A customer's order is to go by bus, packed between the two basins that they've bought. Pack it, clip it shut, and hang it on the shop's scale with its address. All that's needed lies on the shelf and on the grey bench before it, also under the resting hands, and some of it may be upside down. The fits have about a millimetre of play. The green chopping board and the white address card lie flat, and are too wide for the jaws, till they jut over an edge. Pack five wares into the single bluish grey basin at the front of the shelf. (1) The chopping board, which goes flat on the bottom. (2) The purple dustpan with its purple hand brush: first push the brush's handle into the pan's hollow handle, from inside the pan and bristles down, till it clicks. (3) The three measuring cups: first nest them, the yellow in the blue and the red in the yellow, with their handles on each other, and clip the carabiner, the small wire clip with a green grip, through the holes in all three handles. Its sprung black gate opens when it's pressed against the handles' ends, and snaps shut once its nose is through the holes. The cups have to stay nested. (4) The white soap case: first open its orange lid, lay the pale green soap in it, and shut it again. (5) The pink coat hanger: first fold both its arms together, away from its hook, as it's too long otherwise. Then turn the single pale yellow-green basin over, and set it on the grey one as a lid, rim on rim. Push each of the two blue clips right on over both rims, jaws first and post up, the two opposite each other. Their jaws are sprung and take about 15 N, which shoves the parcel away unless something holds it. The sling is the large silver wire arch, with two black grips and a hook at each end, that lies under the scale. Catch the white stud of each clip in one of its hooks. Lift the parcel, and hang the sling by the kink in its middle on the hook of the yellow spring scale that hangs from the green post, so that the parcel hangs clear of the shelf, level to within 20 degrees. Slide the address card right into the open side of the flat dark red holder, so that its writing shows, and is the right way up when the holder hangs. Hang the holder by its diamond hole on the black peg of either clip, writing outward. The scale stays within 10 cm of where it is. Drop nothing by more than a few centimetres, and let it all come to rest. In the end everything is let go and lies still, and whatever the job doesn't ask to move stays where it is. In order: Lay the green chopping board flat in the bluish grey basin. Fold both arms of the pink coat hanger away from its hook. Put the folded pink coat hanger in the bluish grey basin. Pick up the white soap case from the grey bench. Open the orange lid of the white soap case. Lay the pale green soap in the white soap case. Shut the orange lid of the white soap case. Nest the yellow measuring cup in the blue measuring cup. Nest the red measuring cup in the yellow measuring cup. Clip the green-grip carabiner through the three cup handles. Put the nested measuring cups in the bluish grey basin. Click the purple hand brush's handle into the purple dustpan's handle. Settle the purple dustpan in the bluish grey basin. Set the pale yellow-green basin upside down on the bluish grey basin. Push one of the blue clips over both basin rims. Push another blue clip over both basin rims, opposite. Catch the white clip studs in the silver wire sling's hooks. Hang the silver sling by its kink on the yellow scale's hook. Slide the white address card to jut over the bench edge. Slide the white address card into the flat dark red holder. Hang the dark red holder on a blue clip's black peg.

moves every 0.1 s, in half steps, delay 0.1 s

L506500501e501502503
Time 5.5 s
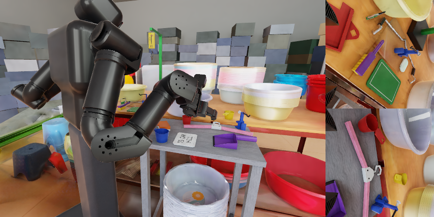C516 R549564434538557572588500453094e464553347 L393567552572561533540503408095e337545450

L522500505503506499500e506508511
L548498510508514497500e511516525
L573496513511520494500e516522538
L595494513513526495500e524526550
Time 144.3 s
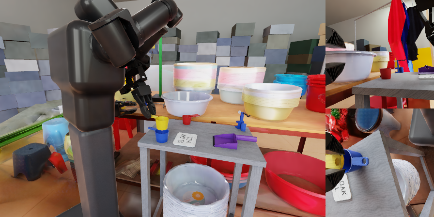C516 R487564434537589474558499582025e506453437 L460568495599490499510599510025e346515525

R500520500498500499490
R500540500
R499530497
R498526495e515542511
R501528498e516546509
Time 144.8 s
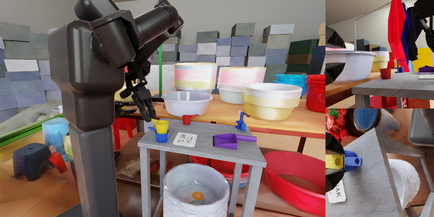C516 R487570435538589475557499582025e508459439 L460568495599490499510599510025e346515525

R498530495
R499524497
R503518499
R503516499
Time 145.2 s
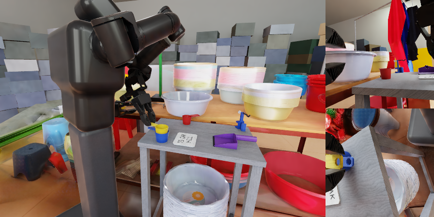C516 R487575434538589474558500582025e510465440 L460568495599490499510599510025e346515525

R502514501e513532501
R500510500e513532499
R497510497
R498510499
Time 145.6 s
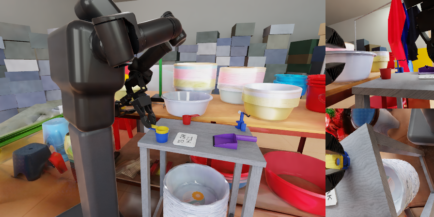C516 R487577434538589474558500582025e512469440 L460568495599490499510599510025e346515525

R502512501
R502508501
R501504498499502497516e507518499
R501502498499502497516e507516499
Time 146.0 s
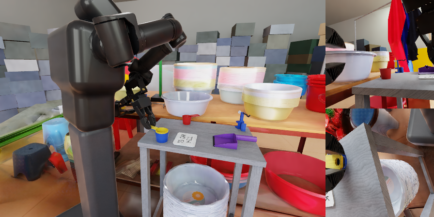C516 R487578435539588474558499581026e512471440 L460568495599490499510599510025e346515525

R499502497499500502514
R500500500499500502506
hold
hold
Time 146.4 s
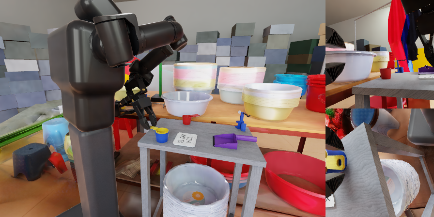C516 R487578434538589473558500581040e513473440 L460568495599490499510599510025e346515525

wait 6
R499488502 L494500508496498498500
R496476505 L490500517490494498500
R495470507 L488500523489494500500
R496470505 L487498520489496500500
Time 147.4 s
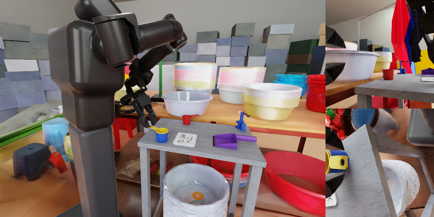C516 R486575435537589473559500581040e513470440 L459568498599489503511599505025e345514524

R496470505 L488498523489496500500
R496470505503500499500 L488498521488494497500
R504482506507502503500 L489496526488494497500
R513494510510504507500e539506465 L487500525487494499500
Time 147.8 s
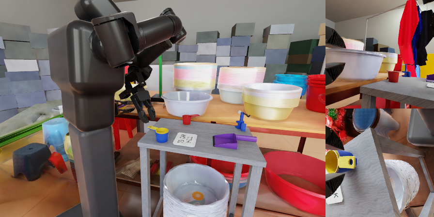C516 R486570436537590474559499581040e514467437 L456567502599489508512599496025e343512524

R516498509512506507500 L485498528487494499500
R512500507512506507500 L487498525487494499500
R512500507512506507500 L486498527490494498500
R507500505508504506500 L492498518495496498500
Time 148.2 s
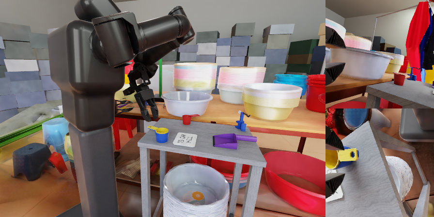C516 R489570438531593481563495578040e521468430 L452567507598489513513598487025e341510524

R507500503508504506500 L491498520492496499500
R511502505511504505500 L488496523487494499500
R511502505512506507500e524496460 L485498528487494499500
R511504505512506507500e523494458 L486498527488494497500
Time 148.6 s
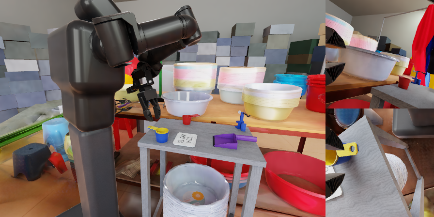C516 R491570440526596487566493575040e527469423 L450568511598490518514597479025e340508523

R515500506513506506500 L486498527488494497500
R507500503507504503500 L493498516494496499500
R504500502508504506500 L492496518494496499500
R509502504512504507500 L490496524488494497500
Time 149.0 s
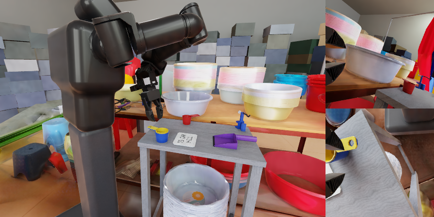C516 R493570441522597494569489572040e531469415 L447568515597490522516595473025e339506523

R510502502513506506500e515490456 L486496527488492497500
R508502501513506506500e511482461 L486498527488494497500
R514500502513506506500 L486498527488494497500
R509500500505504502500 L492498518494496499500
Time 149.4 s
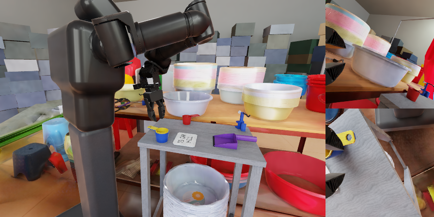C516 R496571442518598502572486568040e534469406 L444567521596491528519592464025e337504522

R504500500507504503500 L493498516494496499500
R507502503511506505500 L488498523490494498500
R510502502512508507500e511502450 L485498528488492497500
R510502502513506506500e509500449 L485498528488492497500
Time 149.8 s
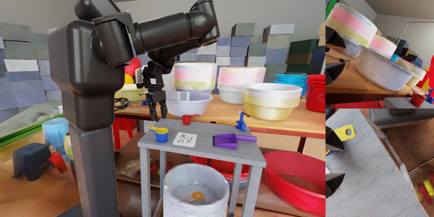C516 R498571443514599508576484563040e537471398 L441568525594492533521588459025e336503522

R513500501514506504500 L486496527488494497500
R509500500513506506500 L484498526488494497500
R509500500513508506500 L484498526488492497500
R511500500513508506500 L484498526488492497500
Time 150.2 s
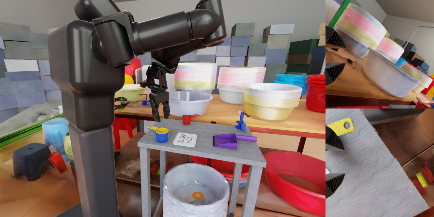C516 R501571444512598518579480558040e538474386 L438567530592494538525584451025e335501521

R512500499513506506500 L484498526488492497500
R511498500513506506500 L486498527488492497500
R516498498513506506500 L486498527488494497500
R522496499514506504500 L484498526488494497500
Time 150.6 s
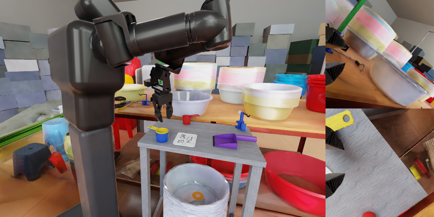C516 R505571444510596526582477552040e538477374 L435567534590496543530578445025e334500521

R523494497514508504500 L484498526487494499500
R522494499514508504500 L485498524487494499500
R523496497512506503500 L487498525490492498500
R514498498507504503500 L493498516495496498500
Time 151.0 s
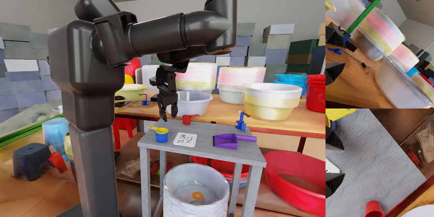C516 R511570444510593535585474545040e536481361 L431568539588500548534572440025e333498520

R513498495504502502500 L494498515495498498500
R521496496504500500500 L490498517492496499500
R526494496 L490498517492494499500
R523492497504500500500 L491498516493494497500
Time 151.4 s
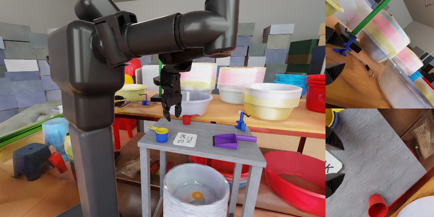C516 R515569444509592538586473544040e533483353 L429568542586501551536568437025e332497520

R525492498 L492498514493496497500
R524494495504500500500 L491500516494496499500
R527492499 L490500517494496499500
R523494497503500499500 L491500516493496497500
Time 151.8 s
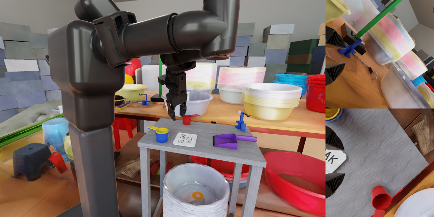C516 R520568443510591540585472544040e530484347 L427568545585503553539564434025e332496519

R518494499 L493498510
R514494493501496498500 L493500512494496499500
R520490494500492496500 L487502519490494498500
R519490491501490494500 L486500522488494497500
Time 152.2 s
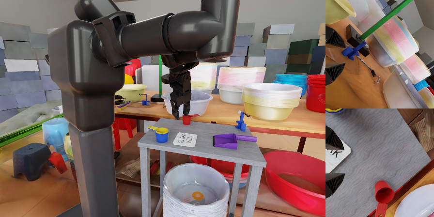C516 R525566442511591541583469546040e527486343 L426568548583504556543560432025e331496519

R519488491501490494500 L484502521490494498500
R517490490501490494500 L484502521490494498500
R518490493501490494500 L487504519490494498500
R510494491498490495500 L485504520490494498500
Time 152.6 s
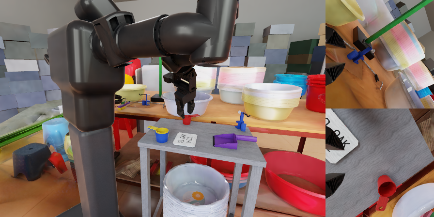C516 R531563441513590542578464552040e524488337 L423568553580507559547553430025e331495519

R507496494496490494500 L484504521488494497500
R504496495497488492500 L481504524488492497500
R504494495497488492500 L483506523488492497500
R502496495496488494500 L483506523486494496500
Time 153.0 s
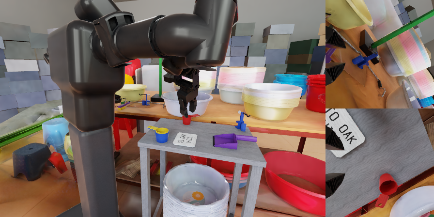C516 R533562440516590541571461559040e522489335 L419569558577511563552546428025e330494518

R501498498498492495500 L488504512492496499500
R503500499498494495500 L487506514494496499500
R504496500496492494500 L487508519491494496500
R503496499494490493500 L485510524489492495500
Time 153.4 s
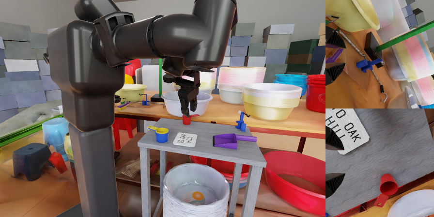C516 R534561439517590540565459564040e521490334 L416569562575513565556540427025e330494518

R506496501495488491500 L488512521486494496500
R504496502495488491500 L487510520488494497500
R503498499496494494500 L489506515493494497500
R501498503498492495500 L491510516493494497500
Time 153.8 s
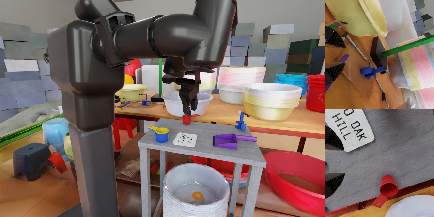C516 R536560439520590538558458570040e521490335 L414571566572516568561532427025e330494518

R502498505497490492500 L492514518490494498500
R505498502495490491500 L491514520488494497500
R505498504494490493500 L490512522489494495500
R505500504494490493500 L490514522489494495500
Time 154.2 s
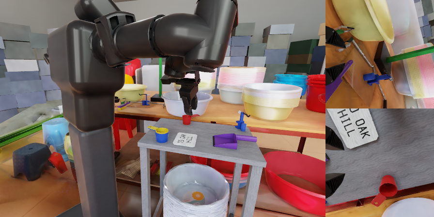C516 R537559440523590537550457575040e522490335 L412573571569520570565525428025e331495518

R505498504497492492500 L491512516491494496500
R503500503496492494500 L491512516493494497500
R499502506494490493500 L491516520491494496500
R503502508495490491500 L490516522489494495500
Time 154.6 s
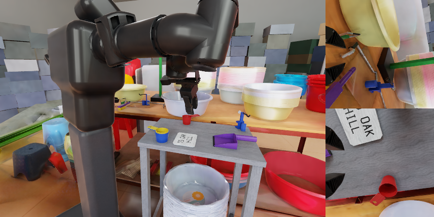C516 R538558441526590536542456579040e523489337 L409576576566522572569518430025e331496519

R502502505494490493500 L491514520489494495500
R504502506492490492500 L491514520489494495500
R504502506494492493500 L493512516491494496500
R501504507494492493500 L493512516493494497500
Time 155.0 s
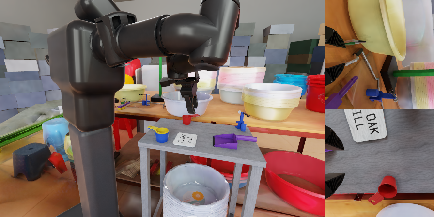C516 R539558443530589534534457583040e525489339 L407578580563526573573511433025e332497519

R502504510495490491500 L494514519491494496500
R501504512495490491500 L492514523489492495500
R503506508492490492500 L492512523490492493500
R502506510492490492500 L495510522490494493500
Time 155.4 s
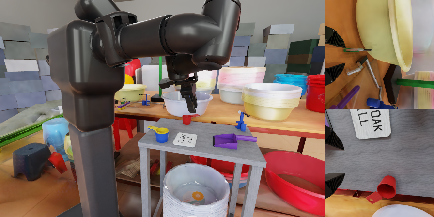C516 R540558445533588533525458587040e527488343 L404582585560530575577503437025e332497520

R503504508496494494500 L497508516493496495500
R502506514493490490500 L500500509
R506508522489484486500 L505498502
R504510526488484484500 L504498502
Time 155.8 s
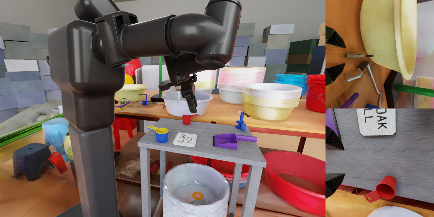C516 R542559448538587531515461591040e530488347 L403583587559531575579500438025e333498520

R502506514493492490500 L504498502
R499508513494492493500 L504498502
R502510521492488488500 L504498502
R502512525489486486500e520484553 L504498502
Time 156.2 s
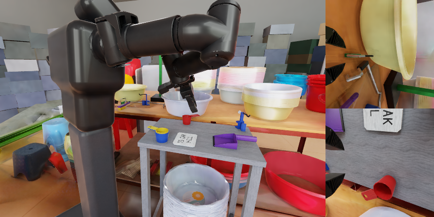C516 R543560453544585530504465593040e534486355 L403583587559531575579500438025e333498520

R502512521490490489500e518484547
R506506522493492486500
R502510525493490486500
R499514526490490487500
